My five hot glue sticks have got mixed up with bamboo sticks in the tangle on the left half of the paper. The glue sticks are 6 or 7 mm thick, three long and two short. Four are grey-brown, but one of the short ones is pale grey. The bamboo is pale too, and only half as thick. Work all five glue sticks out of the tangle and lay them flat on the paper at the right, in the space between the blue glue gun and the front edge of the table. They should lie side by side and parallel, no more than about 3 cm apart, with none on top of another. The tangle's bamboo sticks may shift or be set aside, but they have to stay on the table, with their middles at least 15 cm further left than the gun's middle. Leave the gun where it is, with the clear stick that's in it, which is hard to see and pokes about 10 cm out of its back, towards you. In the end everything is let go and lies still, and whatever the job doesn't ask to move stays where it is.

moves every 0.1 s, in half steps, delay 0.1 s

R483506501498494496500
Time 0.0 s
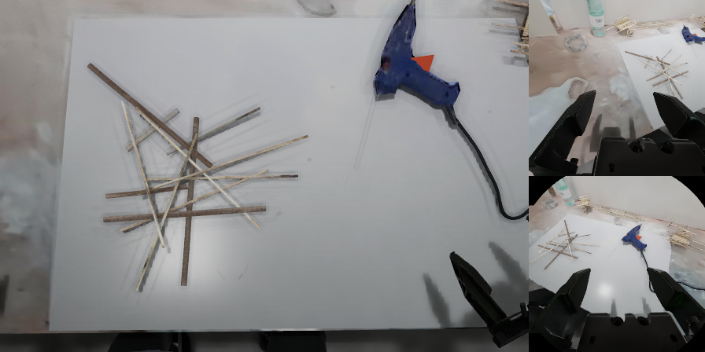C580 R565629257465557575592505539082e566626194 L430635256534559573593493463082e429631196

R466510505495488492500
R428522511490474482491
R398530514487464476491
R372540514484454469487e560396508
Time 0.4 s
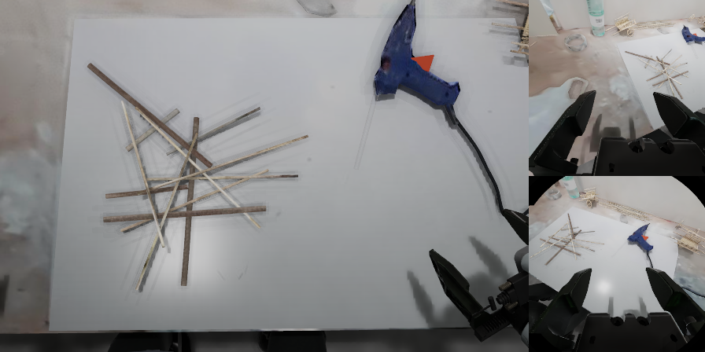C580 R559630259464562570589499546076e568624196 L430635256534559573593493463082e429631196

R349546510479446473491
R340542514483446478488
R351548506477452477492
R362564492465456472488e483408700
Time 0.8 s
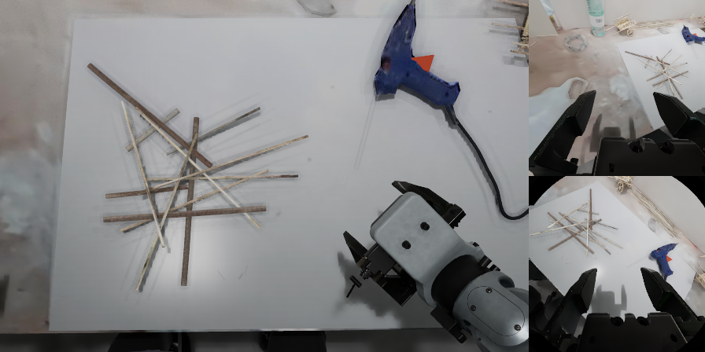C580 R534635264460574554566483573061e576608210 L430635256534559573593493463082e429631196

R371570493461464472491e432436706
R367584488458460465488
R375596486456454448492
R391596495463456441488e312446646
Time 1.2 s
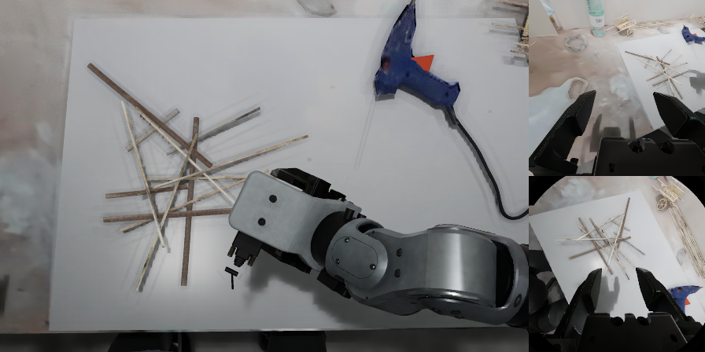C580 R507640267455583534540485591047e566596243 L430635256534559573593493463082e429631196

R400582512473464444491e307478592
R399560528480466455487
R386544539488462462491
R397532548492466470489
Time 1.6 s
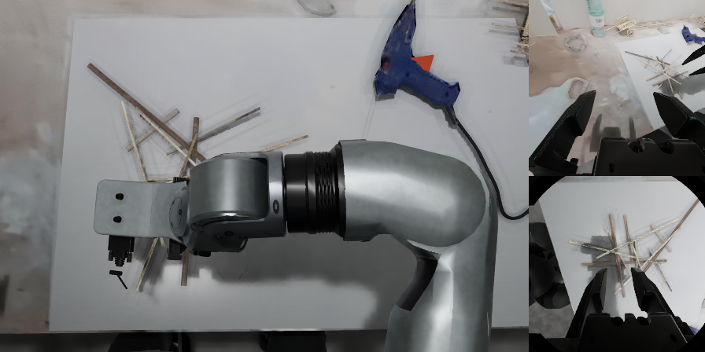C580 R485654265477597505506496600031e532592260 L430635256534559573593493463082e429631196

R409528550497472475493
R443520545500484484500
R466510538505490491500
R491498534505500499500
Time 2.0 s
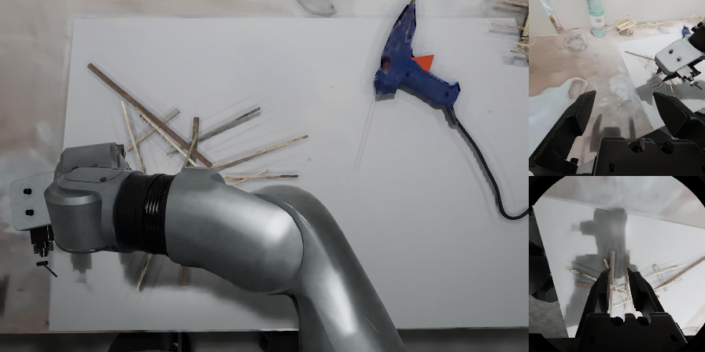C580 R470661268492600496488503599023e508593255 L430635256534559573593493463082e429631196

R492494521
R497490517
R497492512
R497492510
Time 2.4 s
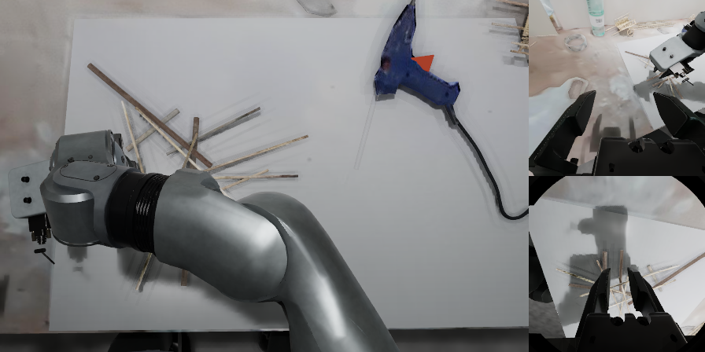C580 R470661270492600497488502599023e506594254 L430635256534559573593493463082e429631196

R498492511
R498492511
R498492511
R497492510
R497492510
R497492510
R497492510
R498492508
R498492508
R498492508
R498492508
R498492508
R498492508
R499494506
R498498503
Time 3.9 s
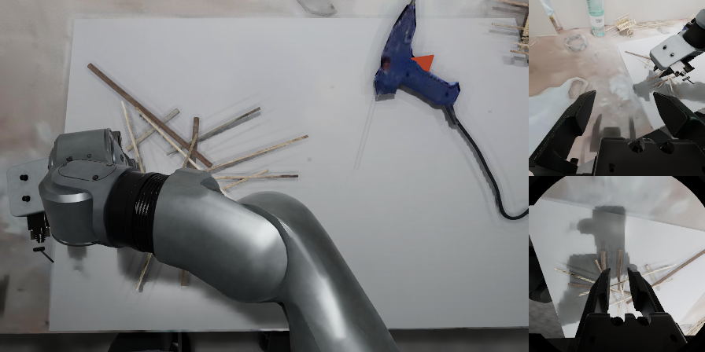C580 R470660271492600498488501599023e506594254 L430635256534559573593493463082e429631196

R498498503
R498498503
hold
hold
hold
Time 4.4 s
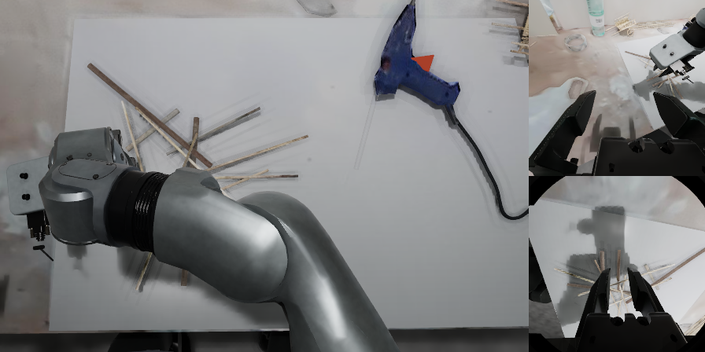C580 R470660271492600498489501599023e506594254 L430635256534559573593493463082e429631196

R497504501
R497510501
R496526500
R495540501
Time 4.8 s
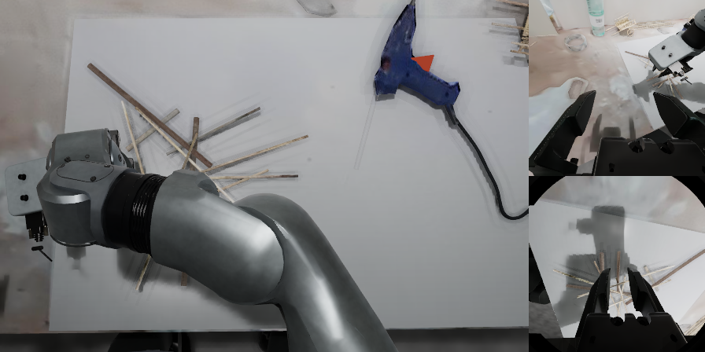C580 R469661271492600499488500599023e505595253 L430635256534559573593493463082e429631196

R496546502
R499544506
R501530505
R501520505
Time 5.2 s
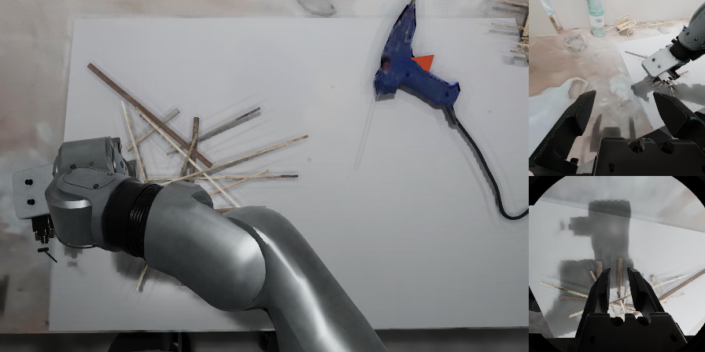C580 R468669271491600498488501599023e503600251 L430635256534559573593493463082e429631196

R502510504
R502506501
R503504499501500498477
R503504499501500498477
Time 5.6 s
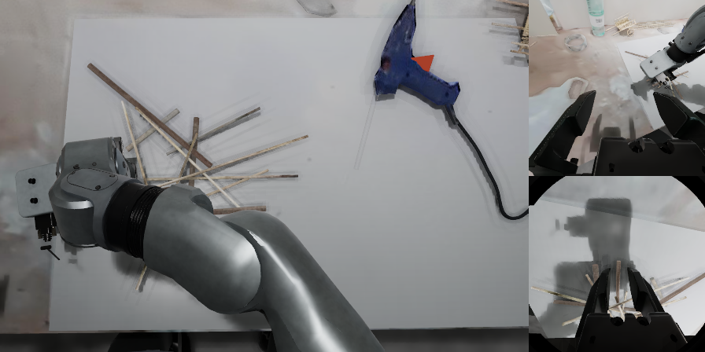C580 R468670271491600499488500599017e503602251 L430635256534559573593493463082e429631196

R501504498501500498489
hold
hold
hold
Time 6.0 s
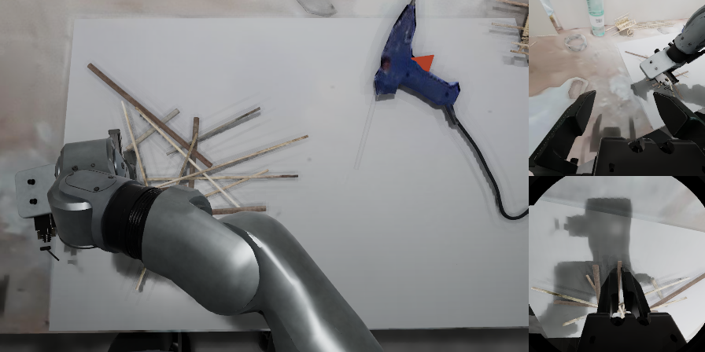C580 R468670271492600499488500599004e503602251 L430635256534559573593493463082e429631196

R497496498499500506497
R492488498497500512497
R470474496493504531497
R447464491492508544497
